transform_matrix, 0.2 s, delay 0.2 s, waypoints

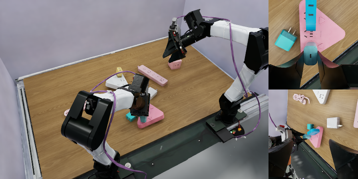R 315 -151 230, 37 75 -54, 22 -64 -74, 82. L 174 56 72, 35 -47 -81, -62 -76 18, 27. Camera -342 371 837, 62 -33 -71, -46 -89 1
right matrix: 0.902 0.215 0.374 0.315 -0.160 -0.637 0.754 -0.151 0.400 -0.740 -0.540 0.230; gripper: 0.082
left matrix: 0.704 -0.620 0.346 0.174 -0.439 -0.763 -0.475 0.056 0.559 0.182 -0.809 0.072; gripper: 0.027

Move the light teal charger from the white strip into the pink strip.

right matrix: 0.905 0.213 0.368 0.316 -0.156 -0.637 0.755 -0.151 0.396 -0.740 -0.543 0.231
left matrix: 0.737 -0.617 0.276 0.155 -0.495 -0.771 -0.401 0.075 0.460 0.159 -0.874 0.048; gripper: 0.015
